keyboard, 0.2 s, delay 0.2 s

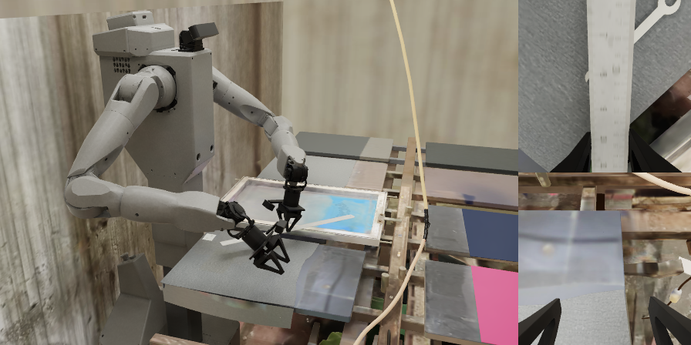R 71 758 1278, 73 65 -23, -30 0 -95, 70. L 100 811 1634, -16 98 -8, -43 1 90, 29. Camera 873, 0 34 94, 100 0 0

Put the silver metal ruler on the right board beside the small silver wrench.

L> a9 f1 s26 e4 x29
